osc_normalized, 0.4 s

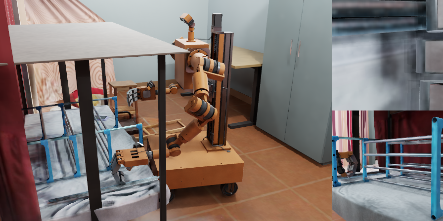R 321 -323 216, -5 99 12, -59 -12 80, 114, tips -130 -31 146, -225 -161 109, -204 -194 105, -174 -219 94. L 529 565 36, -8 -24 -97, 63 74 -23, 36, tips -134 61 127, -131 103 125, -106 129 125, -84 155 110. Base. Camera 589 2127 964, -17 -92 -34, -98 18 0

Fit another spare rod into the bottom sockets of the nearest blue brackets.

[0.000, 0.000, 0.000, 0.000, 0.000, 0.000, -0.99, 0.000, 0.000, 0.000, 0.000, 0.000, 0.000, 0.000, 0.000, 0.000, 0.000, 0.000, 0.000, -0.131, -0.025, 0.001, 0.004, -0.003, 0.001, 0.43, 0.000, 0.000, 0.000, 0.000, 0.000, 0.000, 0.000, 0.000, 0.000, -0.006, 0.005, -0.005, 0.000, 0.000, -0.001]
